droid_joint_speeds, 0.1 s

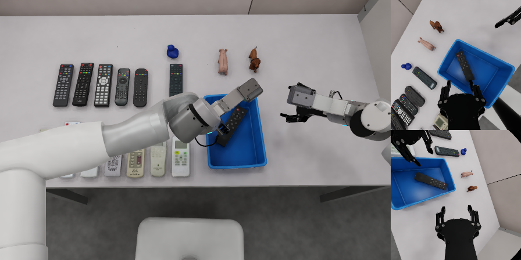R joints 97 78 -114 -102 34 10 30, 491 -308 162, 54 42 -73, 84 -27 47, 72. L joints -78 18 87 -89 -107 57 43, 460 -110 122, 39 -29 -87, -80 -58 -16, 57. Camera 148 -5 849, 36 -5 -93, -4 -100 3

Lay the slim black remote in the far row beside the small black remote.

[0.00, 0.00, 0.00, 0.00, 0.00, 0.00, 0.00, 0.00, 0.17, -0.28, -0.01, 0.21, 0.09, -0.48, 0.05, 0.22]
